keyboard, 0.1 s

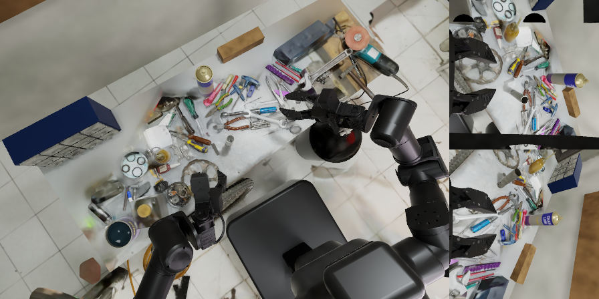R 226 925 253, -69 66 30, 42 2 91, 47. L -48 897 -5, -4 87 50, 100 -1 9, 58. Camera 1110, 0 100 9, 100 0 0

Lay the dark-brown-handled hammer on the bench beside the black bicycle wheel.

R> d10 r1 w8 k1 e2 l1 x1 L> a6 r1 s12
